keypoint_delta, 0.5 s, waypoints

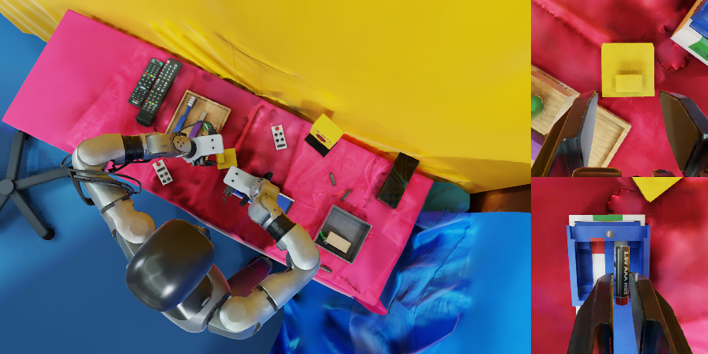R -41 1060 121, -26 94 22, 50 -7 86, 9. L -146 1065 211, 49 87 3, 11 -2 -99, 44. Camera 1131, 0 99 14, 100 0 0

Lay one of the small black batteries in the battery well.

R497500502507499510497500494 L500500500500500496499500505
